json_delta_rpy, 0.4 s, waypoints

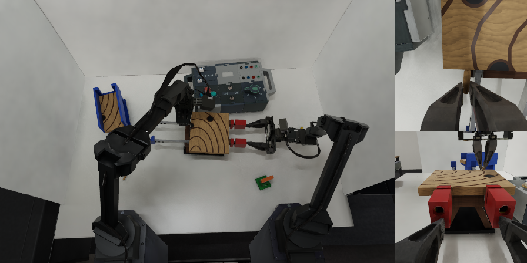R 351 -180 94, 8 100 -1, 100 -8 1, 66. L 428 72 124, 1 -1 -100, -100 9 -1, 6. Camera -20 32 1017, 39 -1 -92, -4 -100 -1

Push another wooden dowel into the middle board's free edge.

{"right": {"position": {"x": -0.1, "y": 0.2, "z": -0.1}, "grip": 1.00}, "left": {"position": {"x": -2.7, "y": -3.9, "z": -7.3}, "rotation": {"roll": 0.3, "pitch": 0.9, "yaw": -0.3}, "grip": 0.00}}
